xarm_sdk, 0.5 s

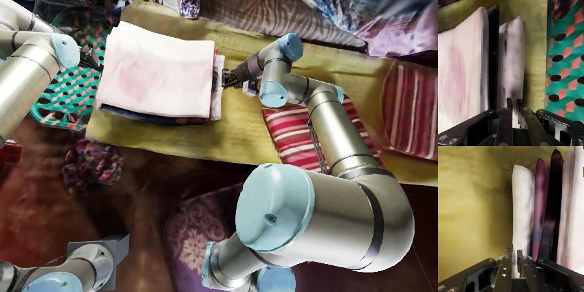R 651 -180 78, 5 50 -86, 8 86 51, 9. L 693 272 99, -5 -51 -86, 8 86 -51, 9. Camera 278 -71 836, 17 -11 -98, -2 -99 11
right.set_servo_cartesian([650.9, -180.1, 77.7, 149.6, 0.0, 174.5])
right.set_gripper_position(88)
left.set_servo_cartesian([692.8, 272.0, 99.0, -149.4, -0.2, 174.7])
left.set_gripper_position(91)

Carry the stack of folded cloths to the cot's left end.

right.set_servo_cartesian([656.2, -154.2, 139.1, 152.9, 0.4, 174.5])
right.set_gripper_position(0)
left.set_servo_cartesian([696.8, 288.6, 158.0, -153.0, -0.1, 174.7])
left.set_gripper_position(0)
